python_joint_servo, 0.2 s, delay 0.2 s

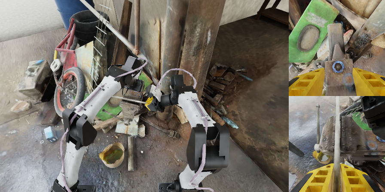R joints 2 96 79 -50 -54 -61, 361 -100 609, 19 82 -54, 97 -24 -2, 8. L joints -33 130 137 -61 -7 -11, 488 -37 612, 55 -20 -81, -34 -94 0, 42. Camera -71 -66 1204, 63 -3 -77, -2 -100 1
right.servo_j([0.040, 1.676, 1.371, -0.869, -0.944, -1.072])
right.gripper.move(0.008)
left.servo_j([-0.573, 2.276, 2.388, -1.071, -0.123, -0.186])
left.gripper.move(0.042)

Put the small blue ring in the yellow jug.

right.gripper.move(0.000)
left.servo_j([-0.571, 2.267, 2.352, -1.056, -0.113, -0.175])
